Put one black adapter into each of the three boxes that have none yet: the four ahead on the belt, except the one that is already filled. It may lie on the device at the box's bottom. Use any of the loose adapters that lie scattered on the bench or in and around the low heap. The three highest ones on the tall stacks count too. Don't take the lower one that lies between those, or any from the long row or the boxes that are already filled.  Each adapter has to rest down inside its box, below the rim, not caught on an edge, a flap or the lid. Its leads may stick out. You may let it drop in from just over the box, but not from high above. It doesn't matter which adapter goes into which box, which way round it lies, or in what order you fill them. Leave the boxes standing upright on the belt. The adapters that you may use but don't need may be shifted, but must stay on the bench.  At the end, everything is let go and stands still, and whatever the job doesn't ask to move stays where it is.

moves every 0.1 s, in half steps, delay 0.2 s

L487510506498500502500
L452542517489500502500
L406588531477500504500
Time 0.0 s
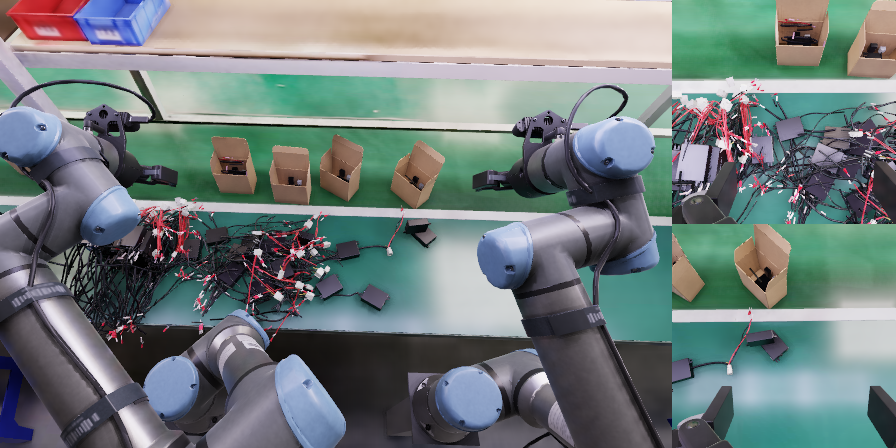C557 R588647365501587549600502495087 L404651374503588548600500496087

L366636537465502503500
L348670536456504506500
L345692523452506505500
L358698509455508503500
L381686495459508500500
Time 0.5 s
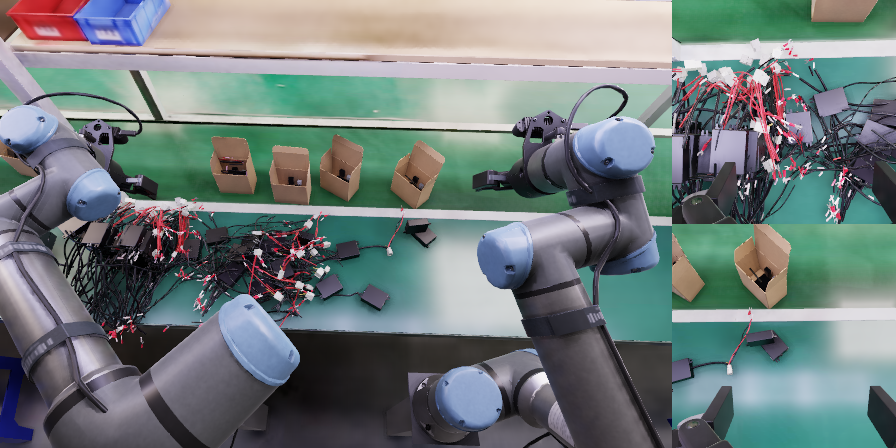C557 R588647365501587549600502495087 L384671380501595531600501494087

L411654489465508499500
L445602487478506500500
L475548493490504500500
L494514497
L500502500
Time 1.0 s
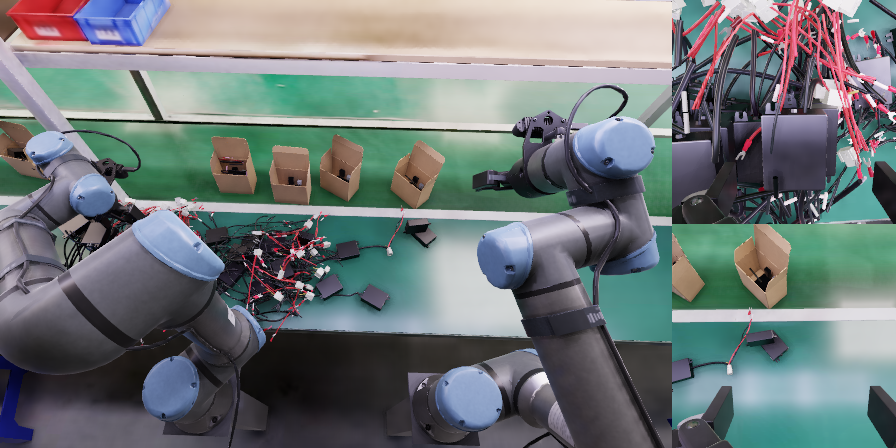C557 R588647365501587549600502495087 L358709379500600501599500488087

hold
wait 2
L498512500500500500489
L498524500500498500489
L498532498498498500489
L498522498
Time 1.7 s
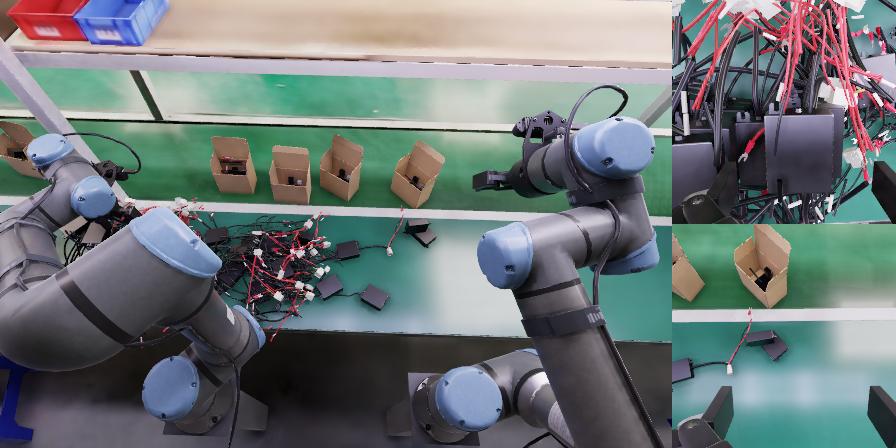C557 R588647365501587549600502495087 L358711379500600500599500488082

L498520498
L500520500
L500526500
L500522500
L500520500
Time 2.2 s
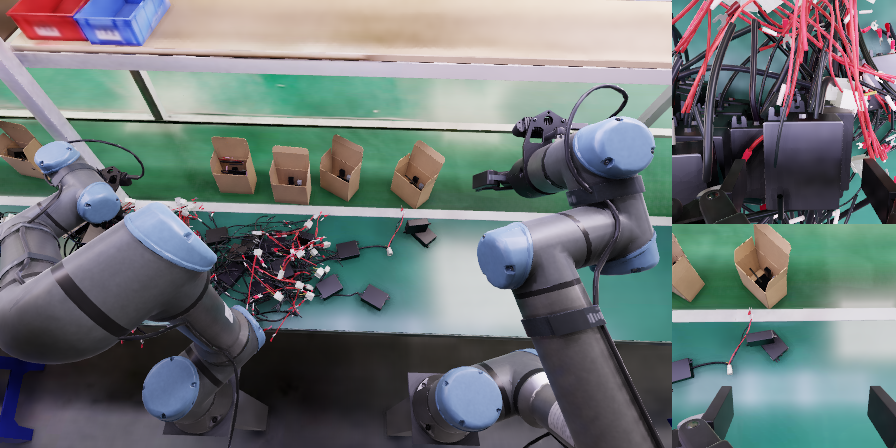C557 R588647365501587549600502495087 L358716379500600500599500489076

L500518500
L500512500500500500460
L502506498500500500460
L502500498500500500460
L500500498500500500460
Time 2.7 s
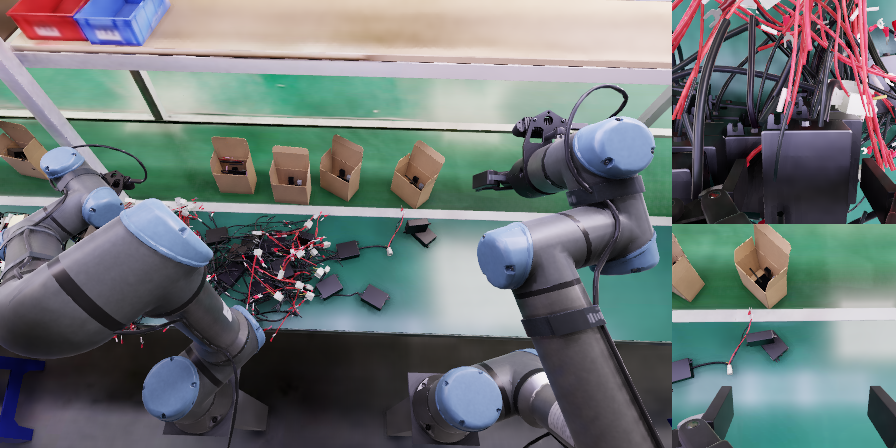C557 R588647365501587549600502495087 L357720379500600500599500489075

L500500500500500500460
L500500500500500500460
L500500500500500500460
hold
hold
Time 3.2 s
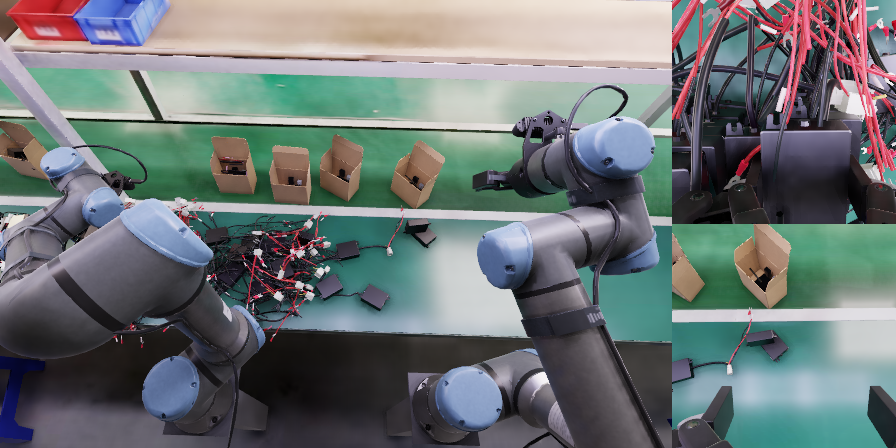C557 R588647365501587549600502495087 L358720379500600500599500488054

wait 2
L500488500
L500476500
L500464500
L500464502
L500474502
L498486502
L498496500
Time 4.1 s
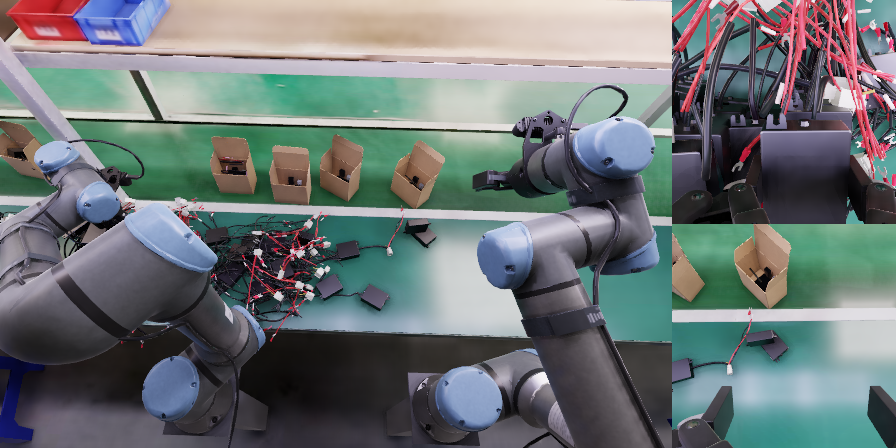C557 R588647365501587549600502495087 L358715379500600499599500488054

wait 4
L506500513502506502490
L527504550507524505490
L562508602514548513490
L605512649521572518490
L655512679526590523490
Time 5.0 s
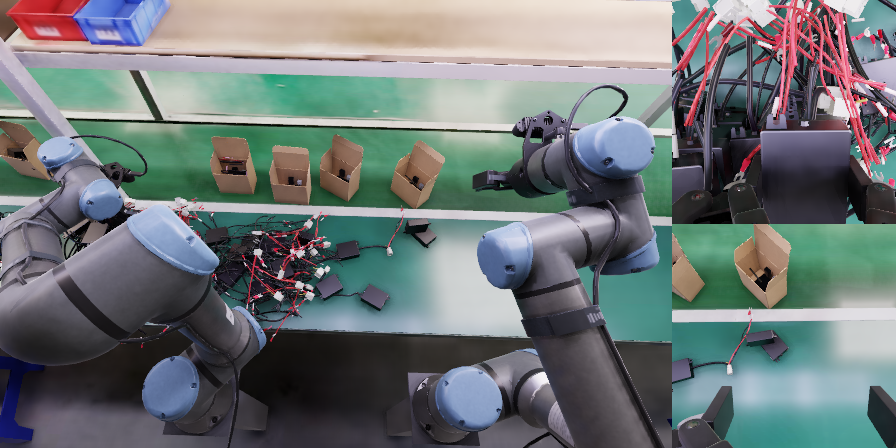C557 R588647365501587549600502495087 L360714384498600502598503480054

L705510691532604527490
L752506684535612527490
L676504612523572517490
L697504589523572517490
L724498576527576518490
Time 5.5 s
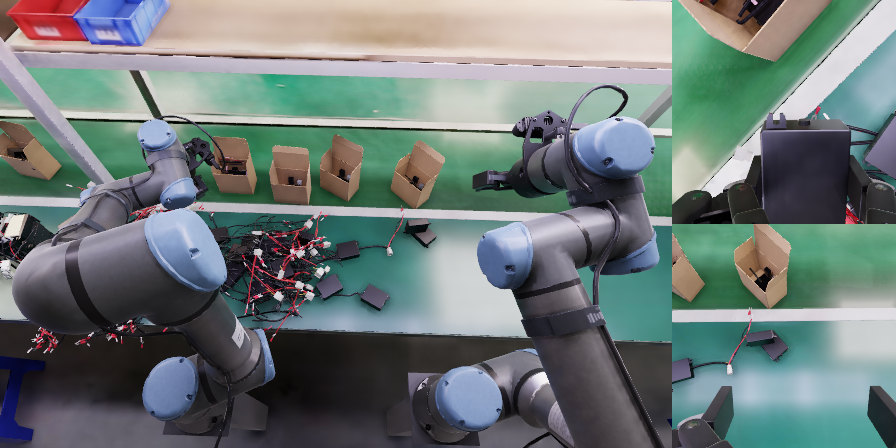C557 R588647365501587549600502495087 L394716419490596527564527428054

L705498566523568517490
L690498537522560514490
L685494522522554512490
L723494517526566513490
L642498501517540507490
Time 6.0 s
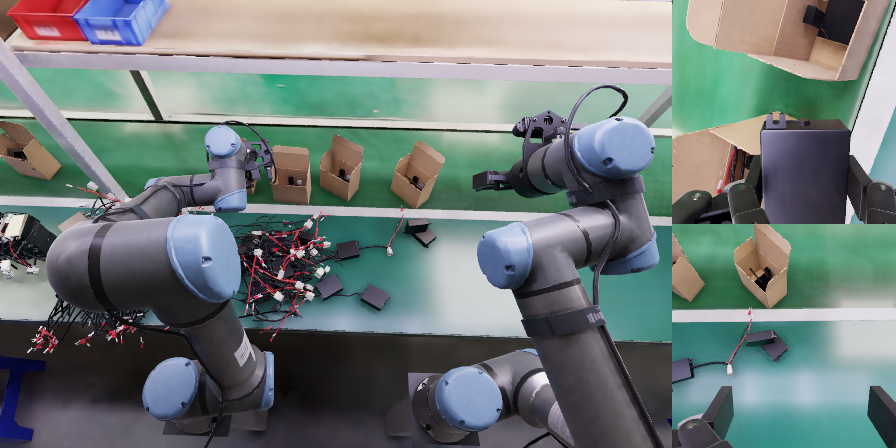C557 R588647365501587549600502495087 L441715436499587549513549414054

L564500498507518503490
L516502499
L500506498
hold
hold
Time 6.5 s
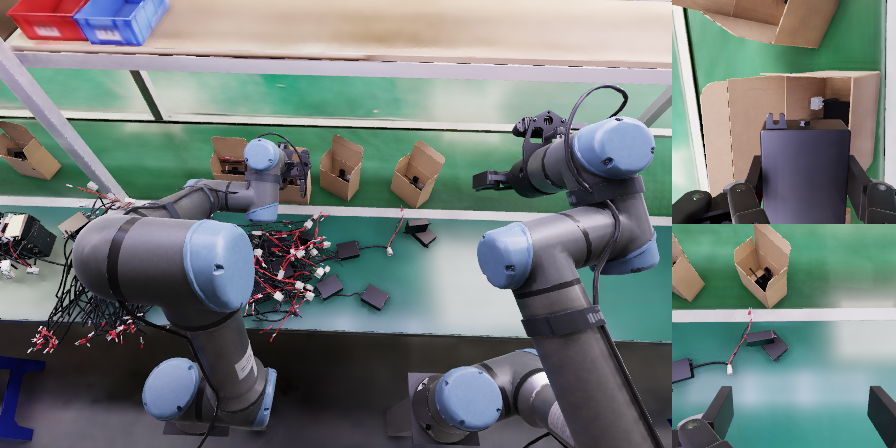C557 R588647365501587549600502495087 L465714437508582557490557419054

hold
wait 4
L502508509
L503516517
L504522523
L504522523
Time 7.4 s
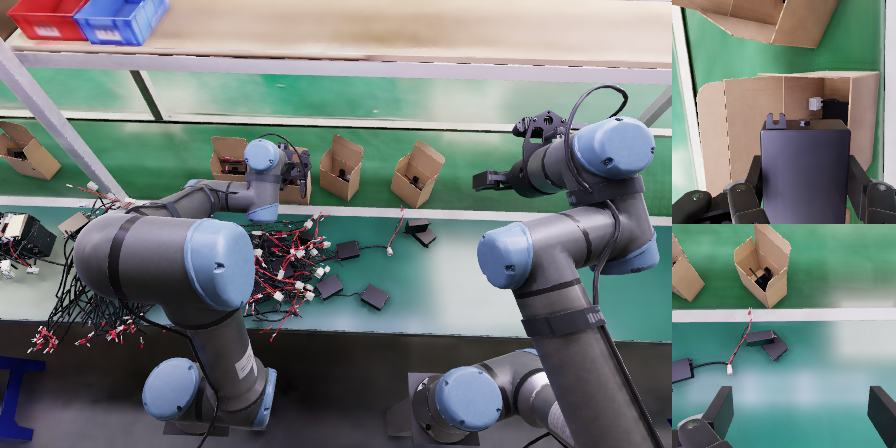C557 R588647365501587549600502495087 L465715438508582557490557419054

L504518519
L503518515
L502518511
L500522510
L500520510
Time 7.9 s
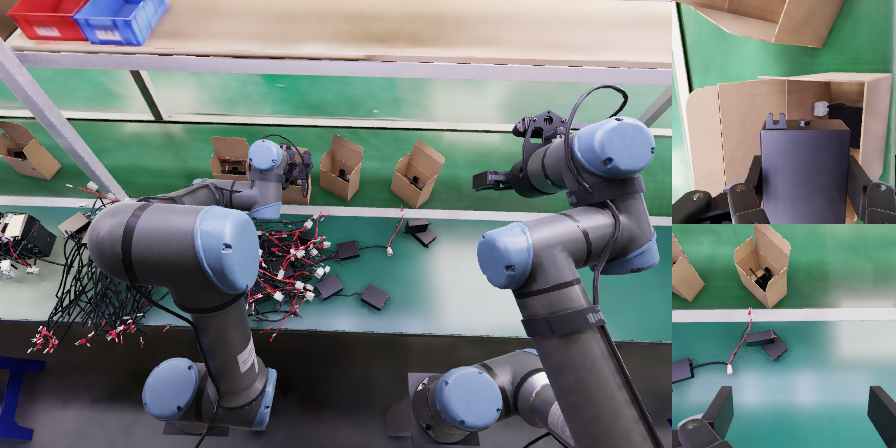C557 R588647365501587549600502495087 L466720442508582557490557419054

L500518508
L500514508
L501510506
L501504504502500502514
L500500502502500502509
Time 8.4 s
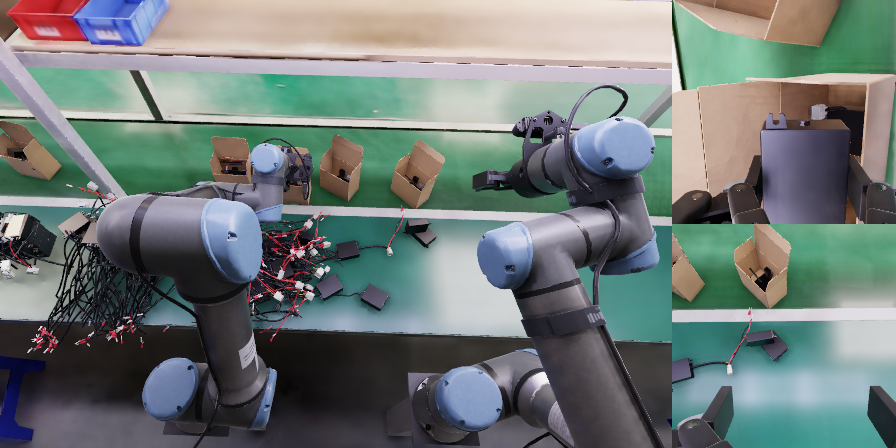C557 R588647365501587549600502495087 L466724443508582557490557419054

L500498502500500502509
hold
hold
hold
hold
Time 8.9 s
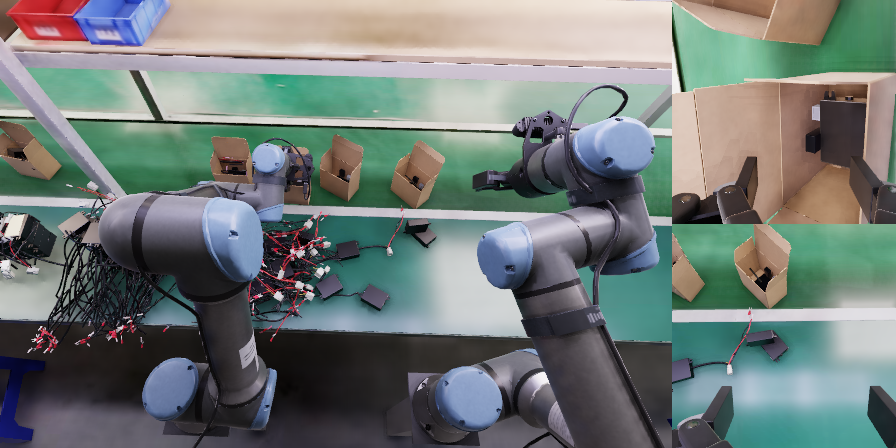C557 R588647365501587549600502495087 L466725444507582556489557418063

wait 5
L498492491
L498484481
L498486481
L498486481500500500525
L496486479500500500525
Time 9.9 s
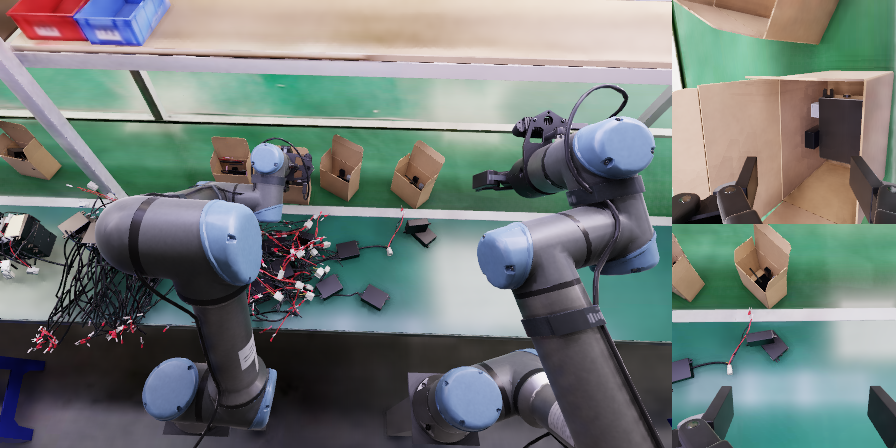C557 R588647365501587549600502495087 L466723442507582557489557419063

L496486481500500500524
L498494489500500498510
hold
hold
hold
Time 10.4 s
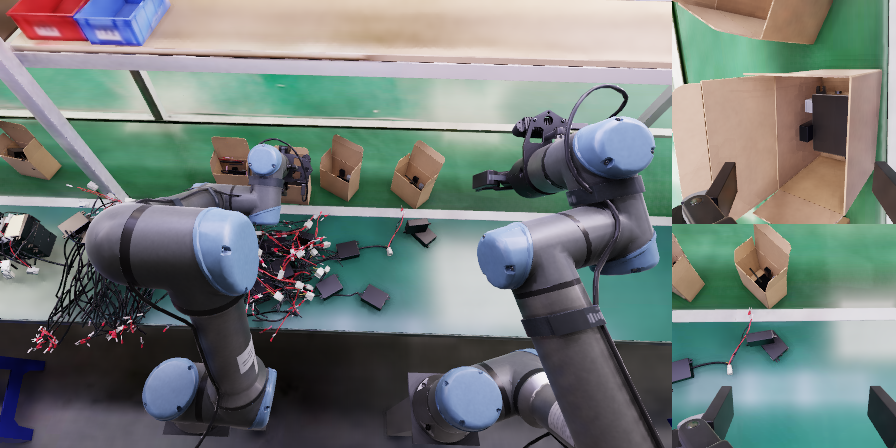C557 R588647365501587549600502495087 L465721439507582557489557419087

hold
L485492493
L447470479
L395442453498500502500
L354422423
L339416395
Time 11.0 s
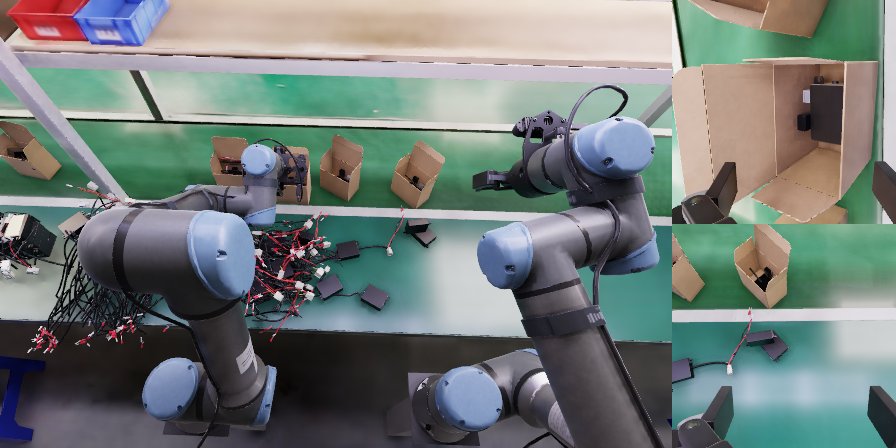C557 R588647365501587549600502495087 L460718437507582557490557419087

L345422376
L369436368
L398454376
L428472398502500498500
L458486435
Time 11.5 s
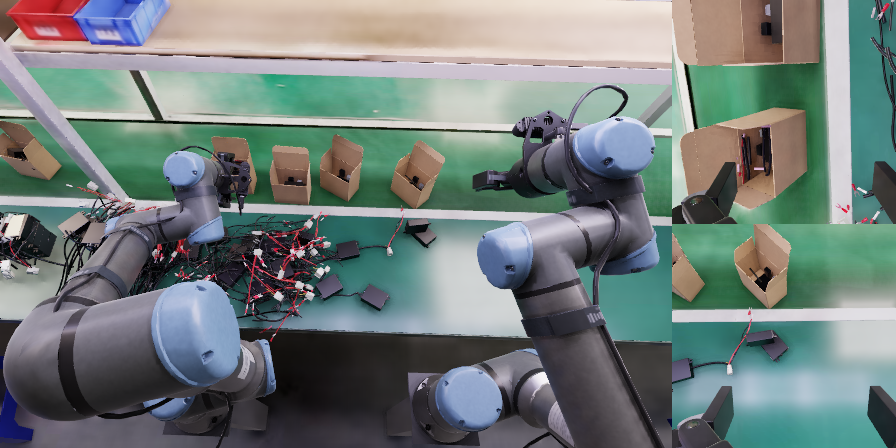C557 R588647365501587549600502495087 L427701412507583556489556418087

L483496470
L497500493
hold
hold
hold
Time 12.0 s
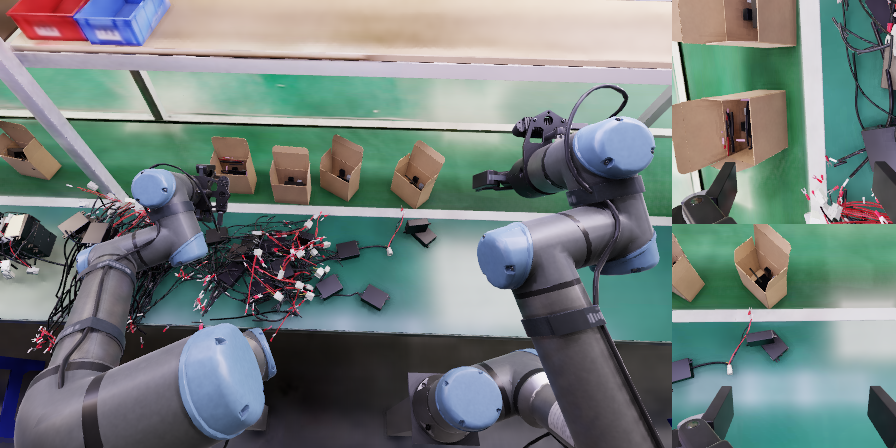C557 R588647365501587549600502495087 L420698401507582557490557419087

R499502504500502502500
R496512511497506504500
R489524526495514507500
R484540540492522511500
R479554553489530516500
R476568561484536517500
R473580566482540519500
R470592570482546519500
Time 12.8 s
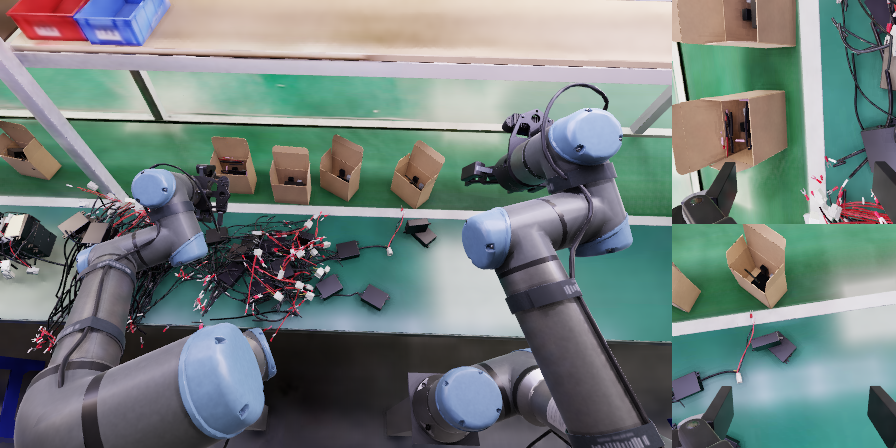C557 R585653371501589545598507483087 L420698401507582557490557419087

R468602571482550521500
R468616571480554520500
R469624567478556518500
R472630562479560516500
R473634554477560514500
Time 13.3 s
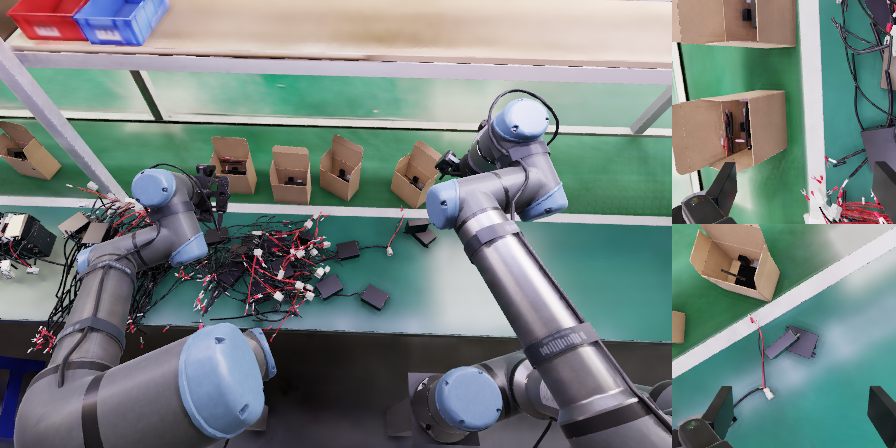C557 R578676388500595530581517444087 L420698401507582557490557419087

R475636546477558514500
R479636537478556510500
R482628531482554509500
R486622522483552505500
R487612516485546505500
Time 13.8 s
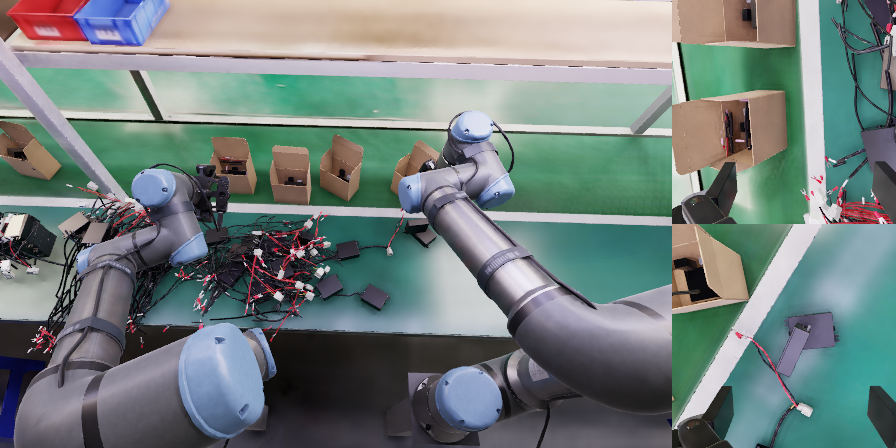C557 R572706399500599513546511412087 L420698401507582557490557419087

R490598508485540503500
R493582505487532502500
R495560503490524500500
R498538502494516499500
R498516502498506500500
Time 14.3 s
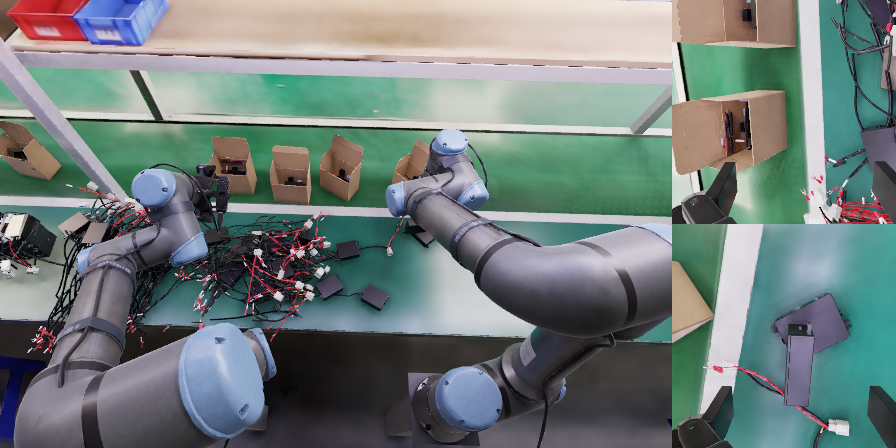C557 R570728402500600501515501401087 L420698401507582557490557419087

R498504500
R500502500
hold
hold
hold
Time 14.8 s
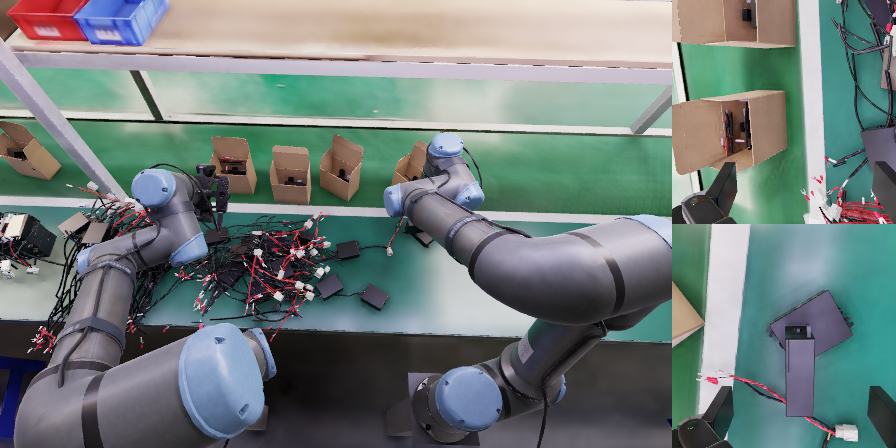C557 R570732402500600500511500401087 L420698401507582557490557419087

R500512500500502500476
R500522498500502502476
R501528496500502502478
R499524496
R498522498
R500520498
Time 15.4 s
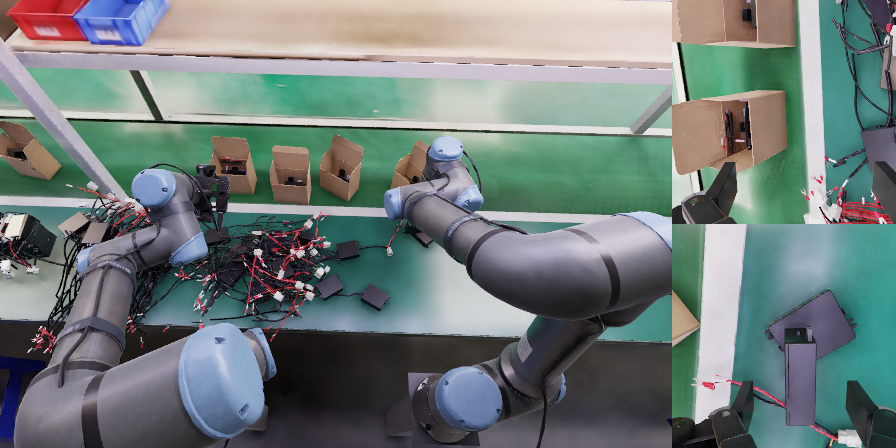C557 R570735402499600500510500401063 L420698401507582557490557419087

R500520498
R500518498
R500516498
R500514498
R500514498
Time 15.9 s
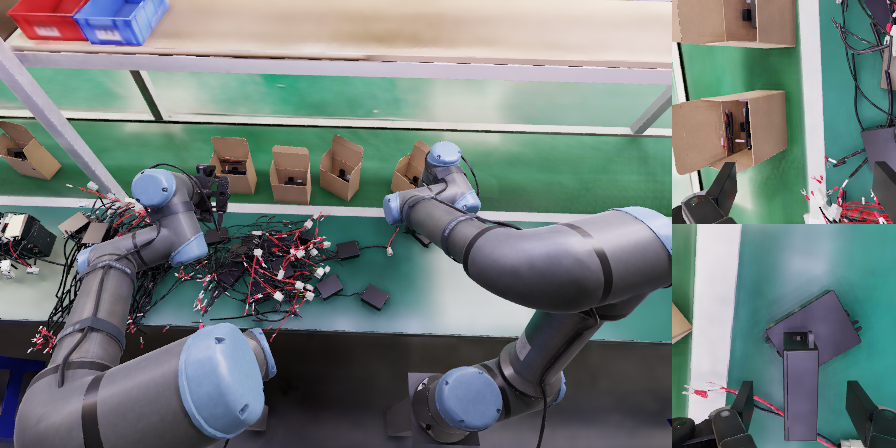C557 R570739402499600500510500401063 L420698401507582557490557419087

R500512498
R500510500
R500506500500500500460
R500504500500500500460
R500500498500500500460
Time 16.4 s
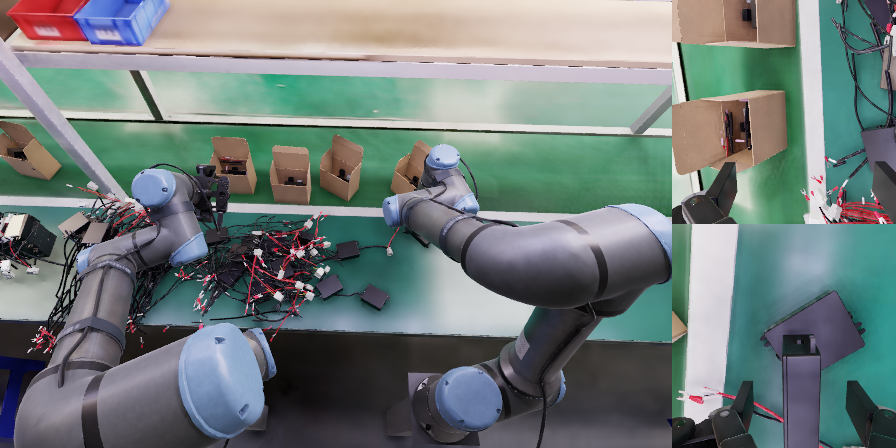C557 R570741402499600500510500401063 L420698401507582557490557419087

R500500498500500500460
R500500498500500500473
R500500498500500500476
R500500498500500500476
R500500498500500500477
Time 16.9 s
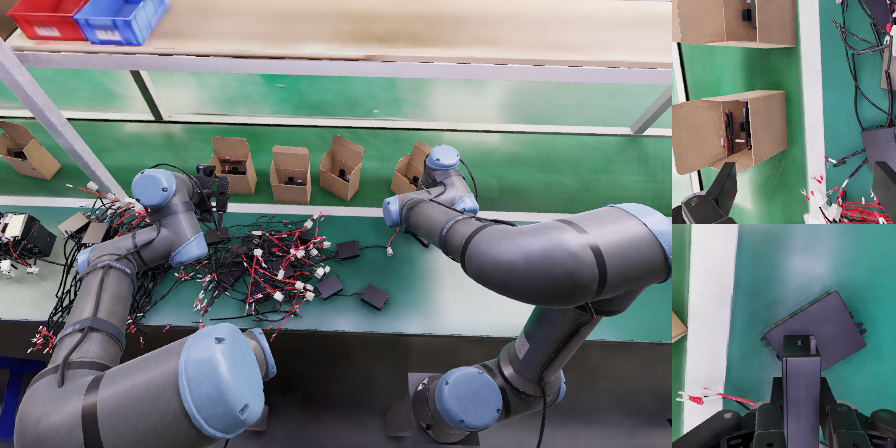C557 R570742402499600500510500401023 L420698401507582557490557419087

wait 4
R500488500
R500476500
R500472502
R499480504
R499492504
R499496504
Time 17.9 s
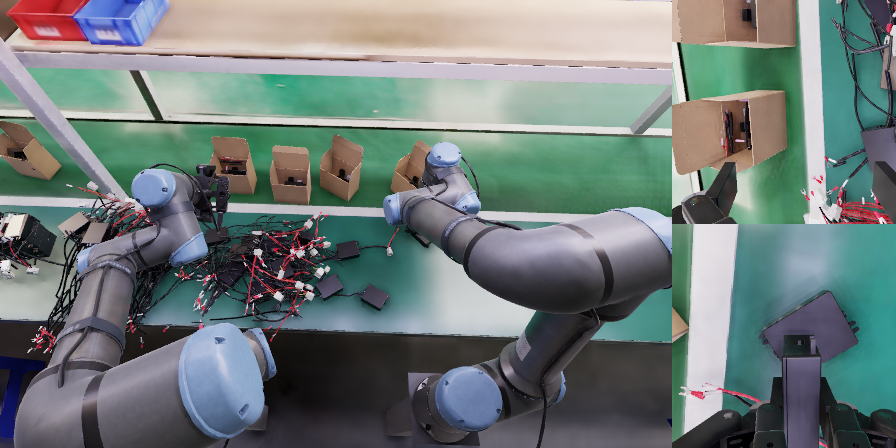C557 R570739401499600500510500401023 L420698401507582557490557419087

R499498504
R499498504
R499498504
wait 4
R500498502500502498490
R498496508501506496490
R497492516503514493490
R493490523506522489490
R492486531509530487490
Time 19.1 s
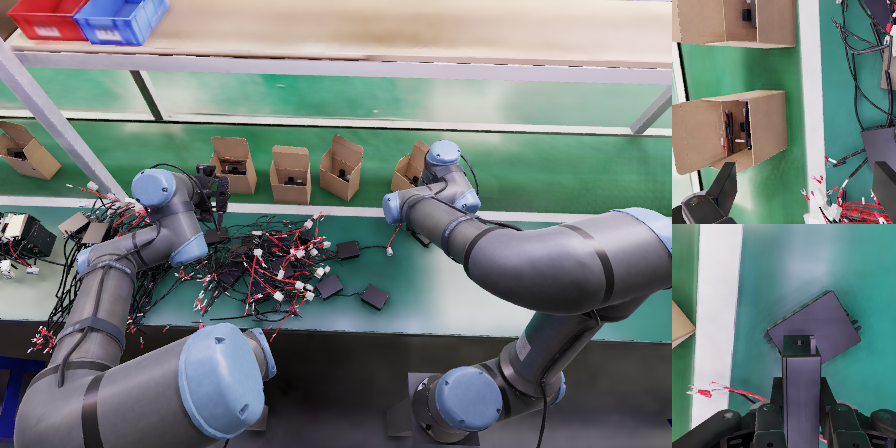C557 R570737402501600501508501400023 L420698401507582557490557419087

R488482538511534486490
R487476544513538484490
R483472546518542483490
R482468550521546484490
R478466551525546485490
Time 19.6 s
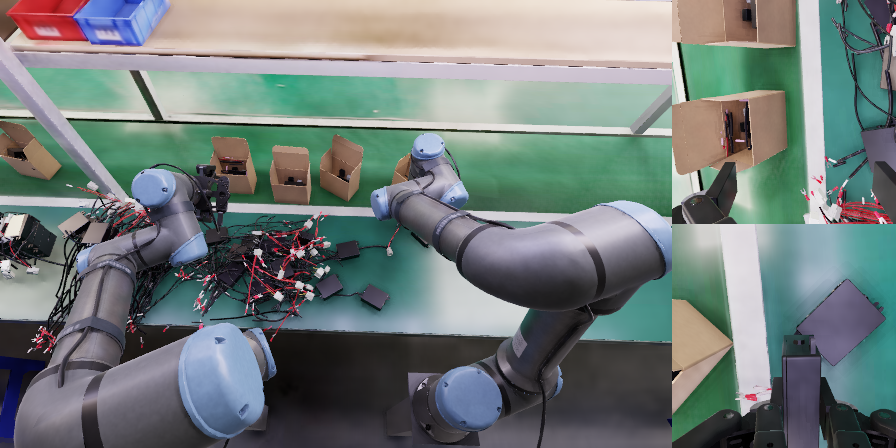C557 R568734409511599506487508401023 L420698401507582557490557419087

R476462552527546487490
R474460550529544489490
R472458548530544492490
R473460544530540494490
R472460539527536495490
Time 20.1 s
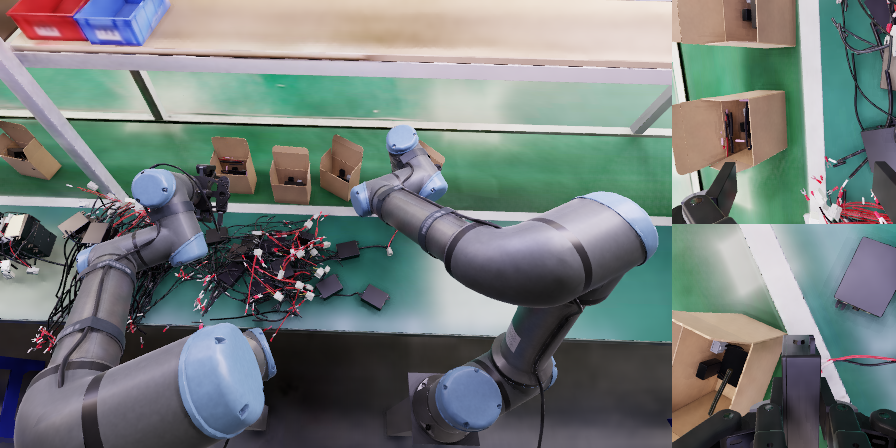C557 R563724422527594521453532418023 L420698401507582557490557419087

R475466534525530497490
R476470528521526498490
R484478521516518499490
R489486512510512500490
R495496505504504499490
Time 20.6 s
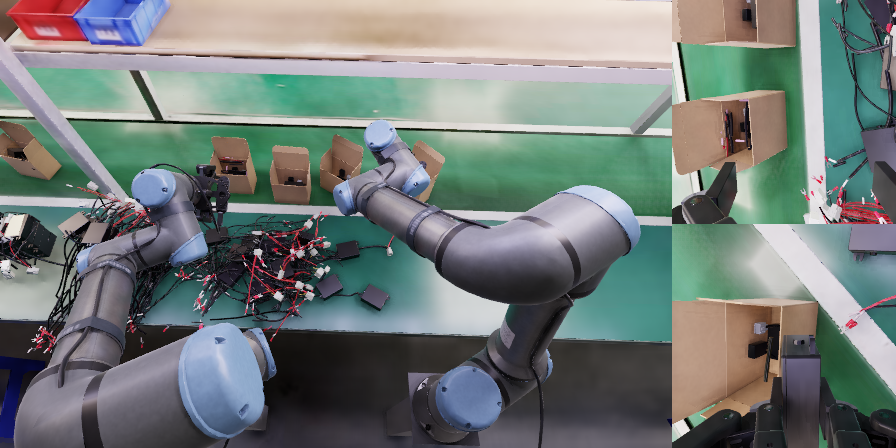C557 R557716430537588531436548440023 L420698401507582557490557419087

hold
hold
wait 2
R509506506
R518510512
R527512519
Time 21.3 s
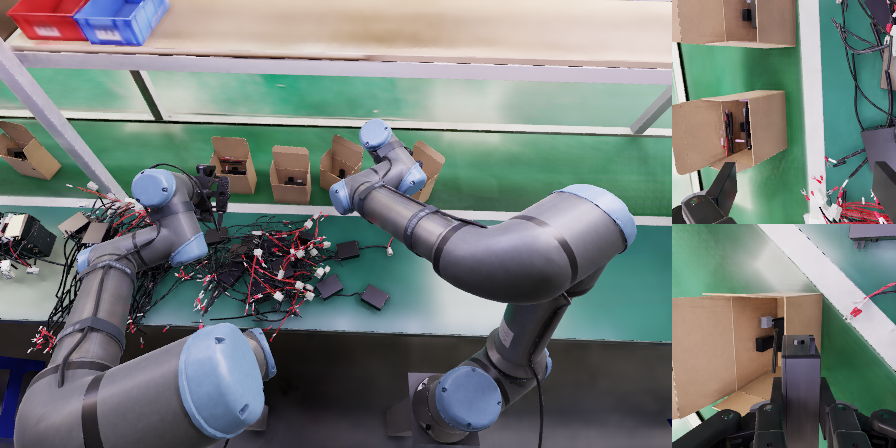C557 R556715431538587532434550444023 L420698401507582557490557419087

R525512519
R525512519500502500490
R525512519
R525512519
R525512519
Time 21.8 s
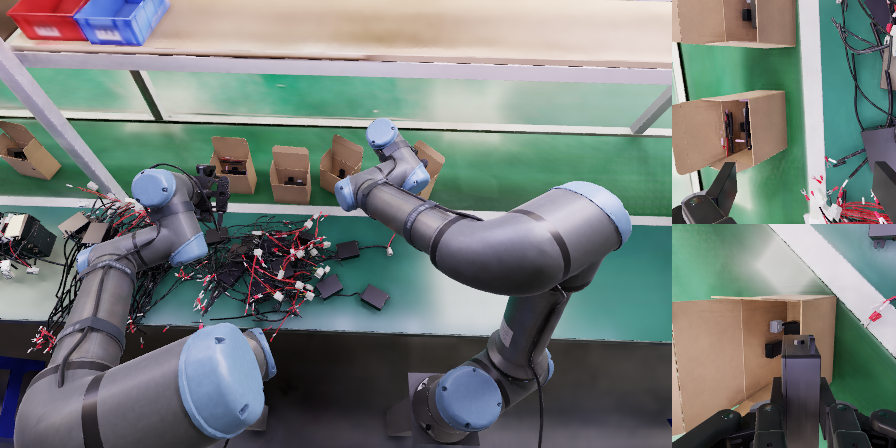C557 R561717435538587532434550444023 L420698401507582557490557419087

R525514519
R525512519
R523518517
R519520516
R518524514
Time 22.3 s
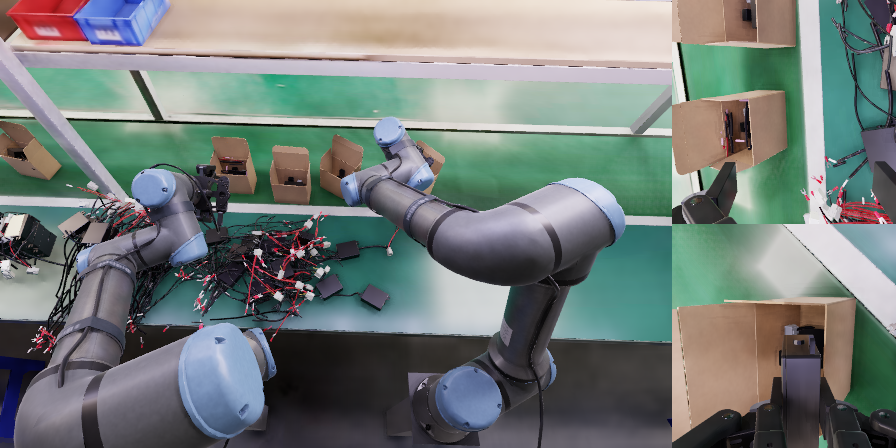C557 R567720439538587532434550444023 L420698401507582557490557419087

R516522513
R514522511
R512520511
R512518511
R509512508
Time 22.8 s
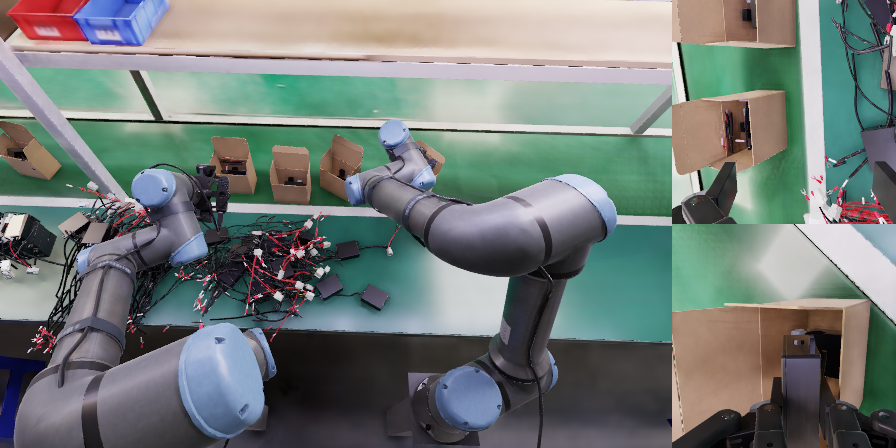C557 R570725442538587532434550444023 L420698401507582557490557419087

R505506505500500500514
R502500502500500500511
R502500500500500500511
hold
hold
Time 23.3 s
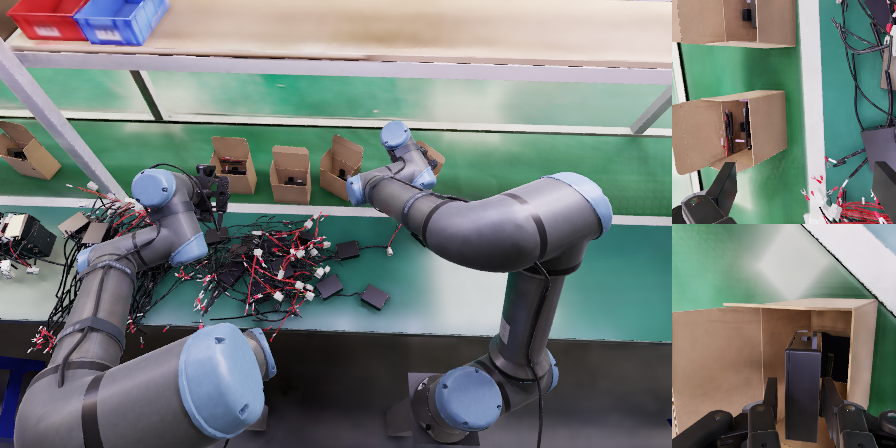C557 R572727443538587532434550444033 L420698401507582557490557419087

hold
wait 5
R494488497
R489478494
R487472493
R485470495502500500540
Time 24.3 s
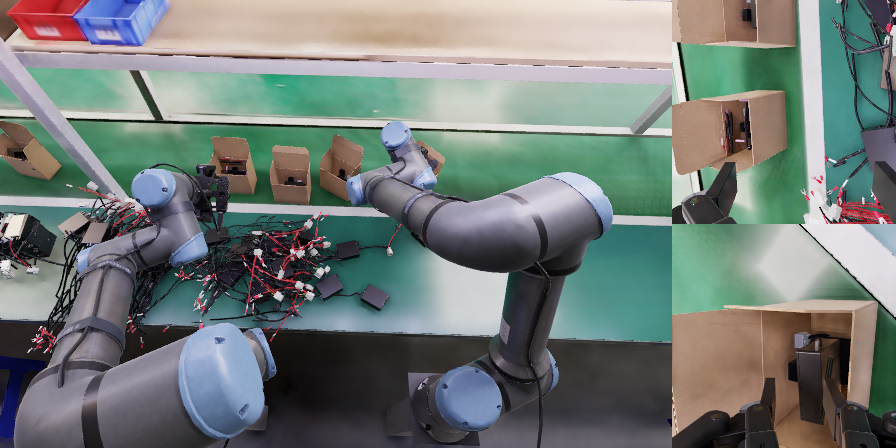C557 R572727443539587532434550444034 L420698401507582557490557419087

R487468495502500500540
R485470493502500500540
R493482497500500500526
R496490499500500500512
R500496502
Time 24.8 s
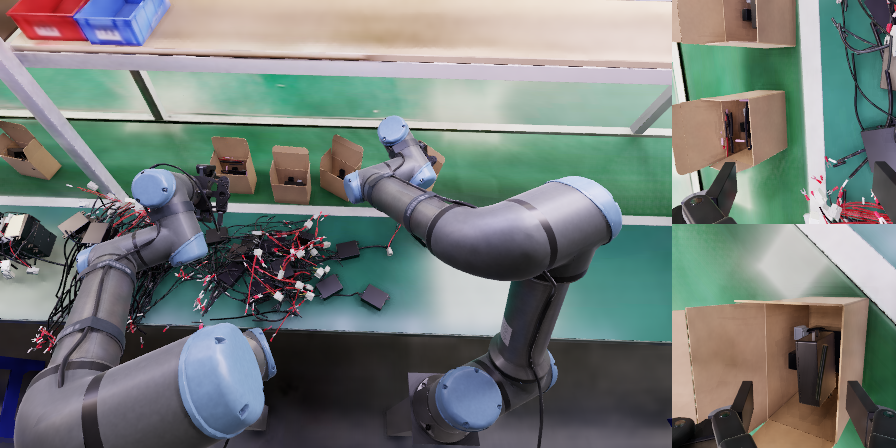C557 R569721441538587532434550444070 L420698401507582557490557419087

hold
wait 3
R507498475495502505500
R520500418486502520500
R529498363476504530500
R526498368478502530500
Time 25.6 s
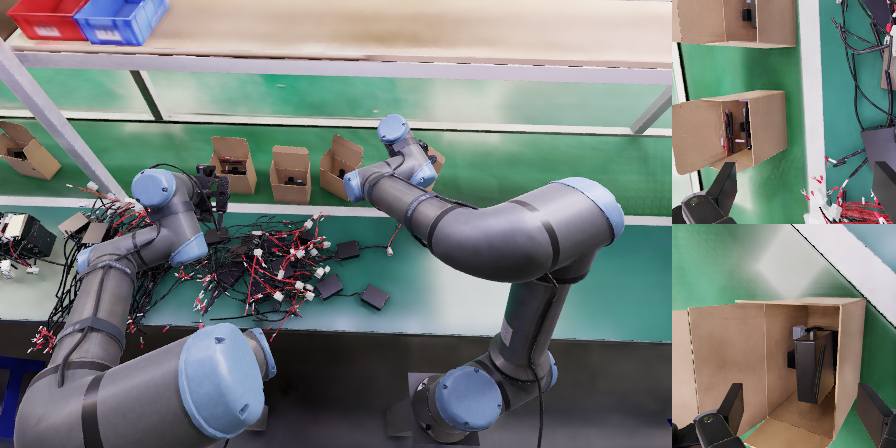C557 R569720439537588530433548443076 L420698401507582557490557419087

R512498427489502516500
R504500478
hold
hold
hold
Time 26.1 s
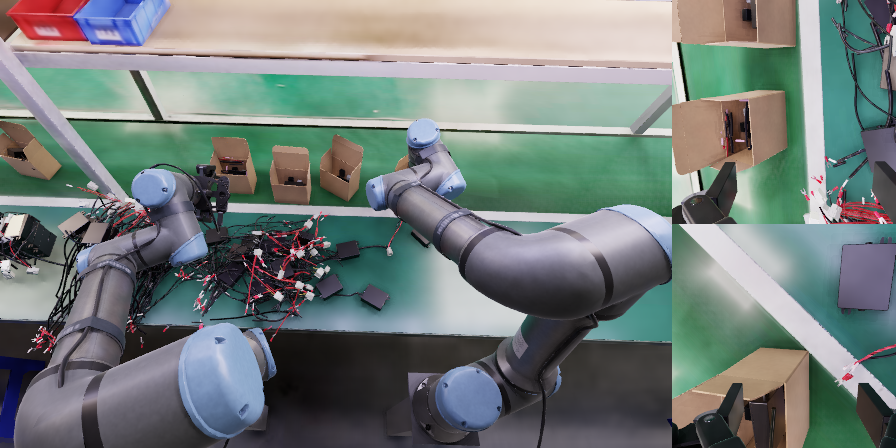C557 R573720420524595520426531440076 L420698401507582557490557419087

R507536475492500509500
R522610417475502526500
R531668361461504545500
R522650366465506544500
R509576424483504525500
R502522478495502507500
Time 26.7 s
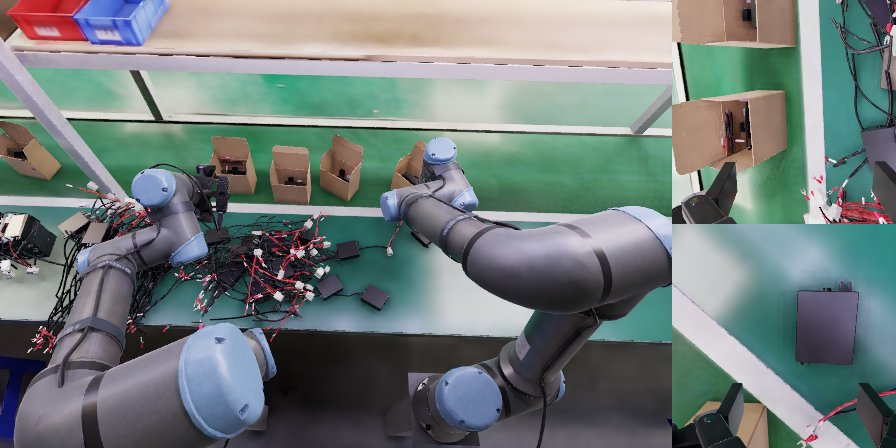C557 R576735408511599508422513438076 L420698401507582557490557419087

hold
hold
hold
hold
R500512500
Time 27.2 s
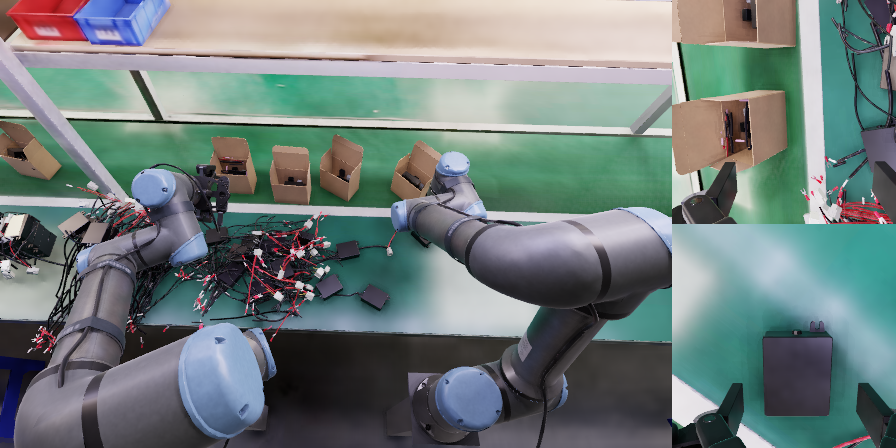C557 R577745399500600500420500439076 L420698401507582557490557419087

R500520500
R500526498
R503522496
R502520498
R500518498
R500518498
